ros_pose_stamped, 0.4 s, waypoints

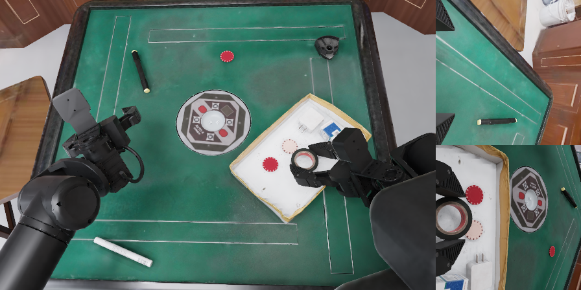R 348 -56 49, 65 33 -68, 45 -89 0, 62. L 544 359 140, 69 16 -71, 23 -97 1, 108. Camera 75 197 848, 43 -9 -90, -31 -95 -6
right_pose: {position: {x: 0.3485, y: -0.0555, z: 0.0493}, orientation: {x: -0.893, y: -0.212, z: -0.386, w: 0.092}}
right_gripper: {position: 0.0623}
left_pose: {position: {x: 0.5440, y: 0.3590, z: 0.1400}, orientation: {x: -0.918, y: -0.108, z: -0.379, w: 0.042}}
left_gripper: {position: 0.1078}

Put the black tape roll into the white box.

right_pose: {position: {x: 0.3453, y: -0.0559, z: 0.0253}, orientation: {x: -0.896, y: -0.215, z: -0.378, w: 0.093}}
right_gripper: {position: 0.0755}
left_pose: {position: {x: 0.5441, y: 0.3589, z: 0.1402}, orientation: {x: -0.919, y: -0.107, z: -0.378, w: 0.041}}
left_gripper: {position: 0.1076}
